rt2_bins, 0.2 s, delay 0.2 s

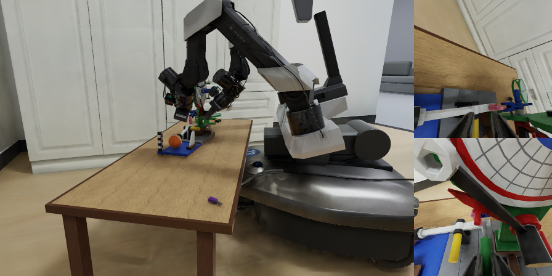R 313 -16 408, 71 -5 -71, -10 -99 -3, 12. L 383 76 429, 29 -77 -56, -11 -61 78, 20. Camera 76 1048 600, 21 -95 -25, -98 -21 0

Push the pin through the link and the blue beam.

0 128 128 127 128 128 128 255 128 128 126 127 105 109 196
